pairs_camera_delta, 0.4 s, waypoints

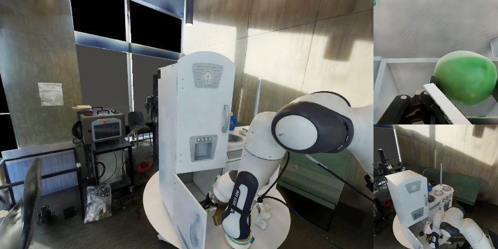R 84 428 788, -32 68 66, -89 3 -46, 67. Camera 747, 3 -97 -24

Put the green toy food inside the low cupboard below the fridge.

position x=-101 y=-21 z=+81 rotation rx=+12.8 ry=-13.5 rz=+1.7 grip=-41
